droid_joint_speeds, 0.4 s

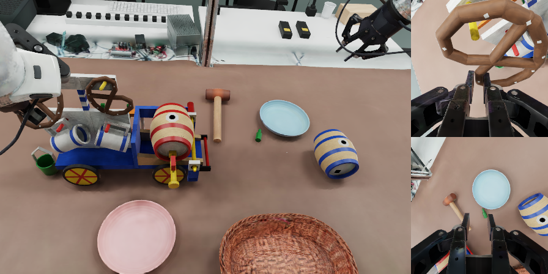R joints 51 -14 -33 -130 -3 142 65, 555 -327 355, 34 23 -91, -62 -68 -40, 29. L joints -19 -60 -3 -171 33 132 -6, 345 491 316, 51 29 -81, -38 -77 -51, 12. Camera -107 182 745, 65 -14 -75, -9 -99 10

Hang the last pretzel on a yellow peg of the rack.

[0.00, 0.00, 0.00, 0.00, 0.00, 0.00, 0.00, 0.66, 0.01, 0.13, 0.05, 0.03, 0.11, 0.10, -0.08, 1.00]
